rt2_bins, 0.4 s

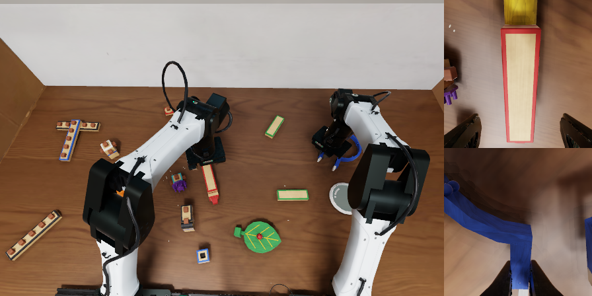R 441 -304 32, -5 2 -100, -71 -70 2, 11. L 369 74 95, 0 0 -100, 28 -96 0, 56. Camera 54 4 754, 49 3 -87, 3 -100 -2

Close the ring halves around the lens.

0 69 140 139 131 133 64 255 128 128 128 128 128 128 94
